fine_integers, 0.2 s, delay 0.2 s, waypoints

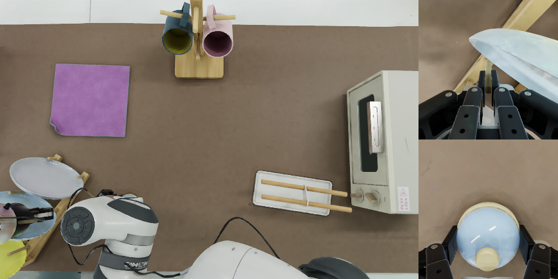R 336 225 10, -1 -1 -100, -64 -77 1, 67. L 332 420 111, 1 -1 -100, -10 99 -1, 9. Camera 436 -18 875, 12 -1 -99, 0 -100 1
33572,22506,974,29452,-10695,-56,6671,33179,42030,11106,-1631,31323,-108,892

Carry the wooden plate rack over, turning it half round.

33642,22878,914,29536,-10657,-67,2676,33200,42066,11094,-1436,31328,28,15
